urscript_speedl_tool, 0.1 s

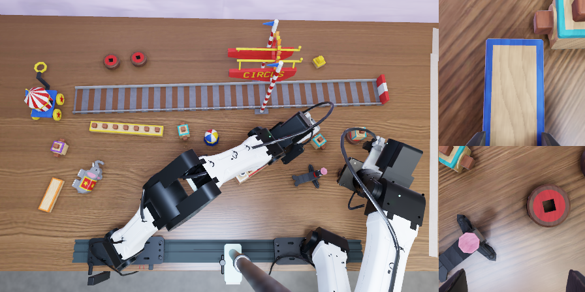R 355 744 150, 16 91 39, 91 1 -42, 48. L 231 858 267, 47 83 31, 56 0 -83, 31. Camera 912, 2 96 28, 100 -2 0

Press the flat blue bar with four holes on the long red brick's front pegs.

speedl(in_tool([0.000, 0.000, 0.000, 0.00, 0.00, 0.00]), a=5) # right
rq_move(130) # right
speedl(in_tool([-0.013, 0.000, 0.007, 0.00, -0.04, 0.00]), a=5) # left
rq_move(127) # left
